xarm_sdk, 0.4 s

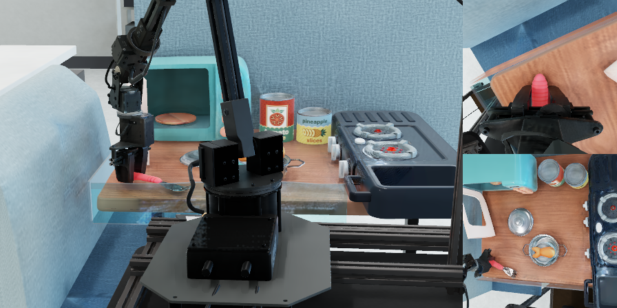R 222 201 22, 0 1 -100, 94 -34 0, 20. Camera -837 -92 385, 95 12 -29, 12 -99 0
arm.set_servo_cartesian([222.5, 201.5, 21.8, -179.7, -0.5, 70.3])
arm.set_gripper_position(334)

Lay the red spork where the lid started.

arm.set_servo_cartesian([222.7, 202.5, 15.9, -179.9, -1.1, 70.3])
arm.set_gripper_position(557)
